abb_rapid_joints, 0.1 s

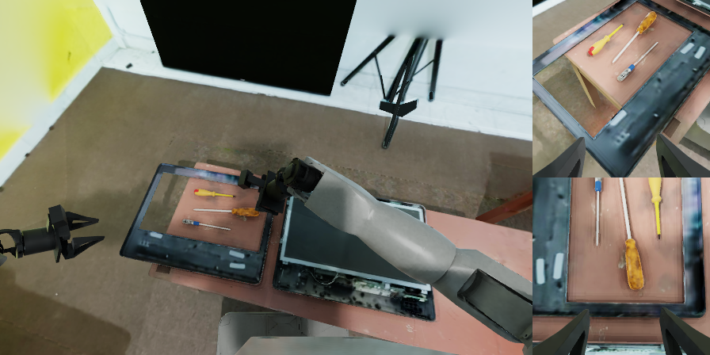R joints -25 -26 57 97 5 -52 46, 468 81 189, 9 48 -87, 98 -19 0, 55. L joints 17 91 -69 -90 55 -26 37, 370 514 220, 40 -68 -62, -86 -51 1, 54. Torso joints -363. Base. Camera 162 62 898, 47 0 -88, 0 -100 0
T_ROB_R: MoveAbsJ [-24.9,-25.6,56.6,97.1,4.7,-51.9,45.6], vmax, fine, tool0;
T_ROB_R: g_MoveTo 54.6;
T_ROB_L: MoveAbsJ [16.9,91.4,-69.4,-89.5,55.5,-26.5,37.1], vmax, fine, tool0;
T_ROB_L: g_MoveTo 54.5;
Set_torso [-363.2];
Set_base [0.0,0.0,0.0];

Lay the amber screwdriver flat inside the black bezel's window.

Stop;
